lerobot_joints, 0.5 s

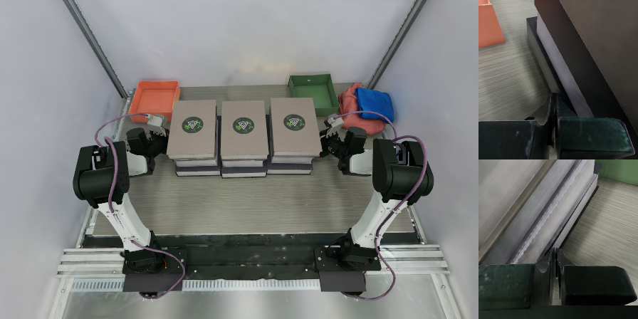R joints -7 110 40 41 -39 -7, 430 -255 36, 76 54 -37, 50 -84 -19, 0. L joints 9 111 44 42 36 4, 454 283 38, 82 -46 -35, -41 -89 21, 0. Camera -112 24 853, 50 1 -87, -1 -100 -2
{"right_j1.pos": -7.3, "right_j2.pos": 109.6, "right_j3.pos": 40.5, "right_j4.pos": 41.1, "right_j5.pos": -39.1, "right_j6.pos": -6.7, "right_grip.pos": 0, "left_j1.pos": 8.7, "left_j2.pos": 111.0, "left_j3.pos": 43.6, "left_j4.pos": 41.7, "left_j5.pos": 35.7, "left_j6.pos": 4.0, "left_grip.pos": 0}

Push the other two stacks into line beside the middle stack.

{"right_j1.pos": -6.4, "right_j2.pos": 109.4, "right_j3.pos": 42.0, "right_j4.pos": 39.4, "right_j5.pos": -48.2, "right_j6.pos": -5.9, "right_grip.pos": 0, "left_j1.pos": 7.1, "left_j2.pos": 111.2, "left_j3.pos": 45.5, "left_j4.pos": 39.1, "left_j5.pos": 42.7, "left_j6.pos": 3.5, "left_grip.pos": 0}
